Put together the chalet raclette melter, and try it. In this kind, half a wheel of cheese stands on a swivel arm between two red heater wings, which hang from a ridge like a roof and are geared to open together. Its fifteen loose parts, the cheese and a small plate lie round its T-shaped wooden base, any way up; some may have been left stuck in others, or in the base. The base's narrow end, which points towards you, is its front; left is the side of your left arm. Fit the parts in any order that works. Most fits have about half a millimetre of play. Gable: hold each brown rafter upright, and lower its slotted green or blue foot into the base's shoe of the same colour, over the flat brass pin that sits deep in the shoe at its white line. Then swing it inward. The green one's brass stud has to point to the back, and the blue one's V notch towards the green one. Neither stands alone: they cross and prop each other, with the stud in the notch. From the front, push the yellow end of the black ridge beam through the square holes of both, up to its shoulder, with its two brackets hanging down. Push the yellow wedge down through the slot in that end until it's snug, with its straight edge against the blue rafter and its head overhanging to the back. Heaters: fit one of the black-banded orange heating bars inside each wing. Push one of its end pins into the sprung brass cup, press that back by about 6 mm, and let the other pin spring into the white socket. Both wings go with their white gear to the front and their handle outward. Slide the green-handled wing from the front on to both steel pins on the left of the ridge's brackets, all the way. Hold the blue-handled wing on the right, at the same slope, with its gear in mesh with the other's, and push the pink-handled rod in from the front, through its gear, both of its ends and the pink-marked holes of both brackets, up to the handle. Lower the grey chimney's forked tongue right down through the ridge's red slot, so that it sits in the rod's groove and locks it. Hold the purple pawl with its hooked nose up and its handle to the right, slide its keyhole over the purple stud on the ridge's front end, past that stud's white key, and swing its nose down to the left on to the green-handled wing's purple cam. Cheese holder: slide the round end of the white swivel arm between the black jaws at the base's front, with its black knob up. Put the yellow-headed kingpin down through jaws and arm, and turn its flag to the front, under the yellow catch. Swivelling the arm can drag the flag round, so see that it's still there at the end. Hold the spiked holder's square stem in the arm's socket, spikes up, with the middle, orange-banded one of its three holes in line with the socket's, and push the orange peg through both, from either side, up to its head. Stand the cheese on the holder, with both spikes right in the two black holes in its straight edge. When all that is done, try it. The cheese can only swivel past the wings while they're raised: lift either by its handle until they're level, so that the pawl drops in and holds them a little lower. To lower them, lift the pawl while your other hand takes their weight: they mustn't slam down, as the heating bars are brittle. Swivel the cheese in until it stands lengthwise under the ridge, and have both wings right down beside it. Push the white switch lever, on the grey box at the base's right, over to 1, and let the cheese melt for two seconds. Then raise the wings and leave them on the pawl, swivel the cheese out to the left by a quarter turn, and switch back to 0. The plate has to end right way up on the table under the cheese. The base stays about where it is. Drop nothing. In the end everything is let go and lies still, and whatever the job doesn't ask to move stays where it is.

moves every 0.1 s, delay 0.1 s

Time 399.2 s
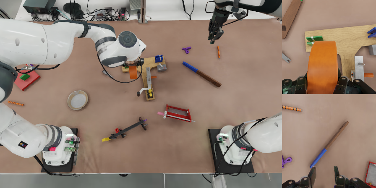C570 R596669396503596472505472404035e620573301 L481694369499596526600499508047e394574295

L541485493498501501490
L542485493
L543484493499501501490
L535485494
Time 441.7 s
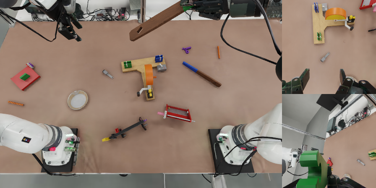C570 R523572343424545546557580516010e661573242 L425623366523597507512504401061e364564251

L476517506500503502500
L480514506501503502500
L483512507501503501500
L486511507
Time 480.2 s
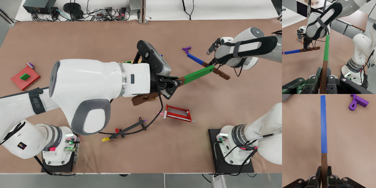C570 R606709378485598513564499577010e627567285 L525610302581553524544473414010e369567241

R493471492500501504490 L498499511493497499490
R494483493500501503490 L496499521486493497490
R495493493 L495499530481490497490
R494498493 L495500533477488496490
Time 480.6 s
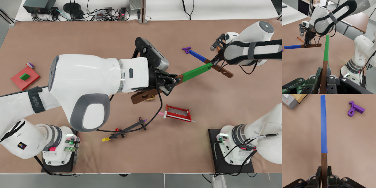C570 R605700377482597514564501577010e637565278 L523610305581554524546467418010e369567241

R494500494 L497503534476487496490
R495499495 L499506534475487496490
R496499496 L500510534475487496490
R496498497 L501513535474487497490
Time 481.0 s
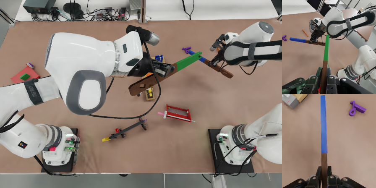C570 R605701377482597513564501577010e637565278 L519609316580556522555449434010e370566243

R487495500494507502490 L502516536474487497490
R479491502488512503490 L502517537474486497490
R470487507484517505490 L502519537474486498490
R465485513482519505490 L501521537474486498490
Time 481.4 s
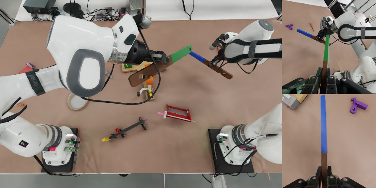C570 R603699375480598508568508573010e636565278 L516613326578559519561434456010e372565247

R464488516481519503490 L501523537474485498490
R465492517480519502490 L500525537474485498490
R465494518480519501490 L499528536475485499490
R465495518480519501490 L498529536475485499490
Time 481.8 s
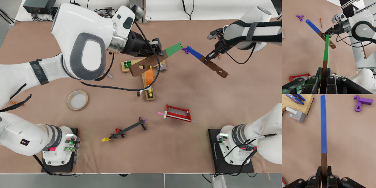C570 R594693377472596493579527556010e631566282 L513618337576562517565426482010e375565252

R465495518480519501490 L497530536475484500490
R465495518480520501490 L496531536475483500490
R466495518480520501490 L495533536476483501490
R467494518480520501490 L494535536476483501490
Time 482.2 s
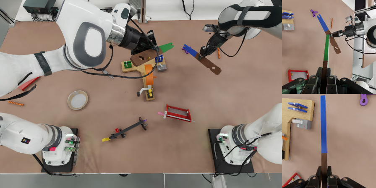C570 R585690380466592480585539534010e621569290 L510625347574565514564424510010e377564258

R467494518480519502490 L492537536477483502490
R467494518480519502490 L491538537477483503490
R467494517480519502490 L489539536478483504490
R466494517479519502490 L488540536478483504490
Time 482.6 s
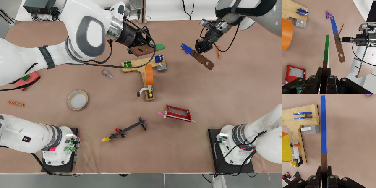C570 R576686384457585470587548509010e613573297 L505633357572568512560430538010e379564265

R465494517479519502490 L487540535479482504490
R465494517479519502490 L485540534479482505490
R465494516479519502490 L484540533479481505490
R465494515479519502490 L483540532479481505490
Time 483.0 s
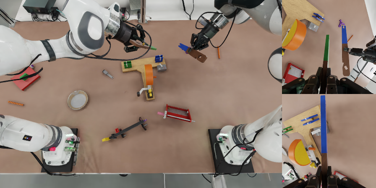C570 R567682387446576463584551483010e609578304 L498642366568572511552441562010e380565272

R465494515479519503490 L481539532480481505490
R465494515479519503490 L480539531481481505490
R465494515478519503490 L479538531481480506490
R465494514478518503490 L478537530481480506490
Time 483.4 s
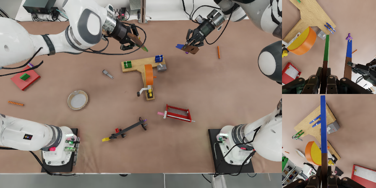C570 R559678391435565460576550457010e607582309 L490650375564576510539457581010e381566279

R465494514478518503490 L477535529482479506490
R465494513478518503490 L476533529483479505490
R464493513478518503490 L474531529484478506490
R464493513477518503490 L473530528484478506490
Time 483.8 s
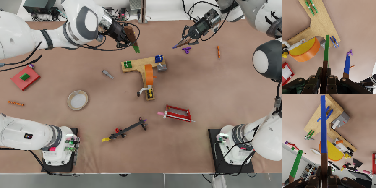C570 R550674394424553462563543435010e606585313 L481657384559580510521473594010e380567284

R464493513477518503490 L472527527484478506490
R465493513477518504490 L472525527485478505490
R465494512477518504490 L474527525487479505490
R466495512477519504490 L477531522488481505490
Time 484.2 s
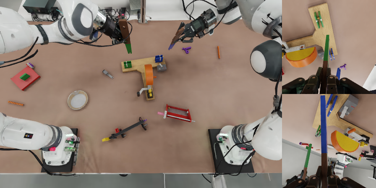C570 R541669398415541467548531418010e606586314 L471661391554584511500487599010e380568287

R466496512477519503490 L487538515491487504490
R467497511478519503490 L496542510494493504490
R475500507483514502490 L502537506497497504490
R476505505484513501490 L505528505499498503490
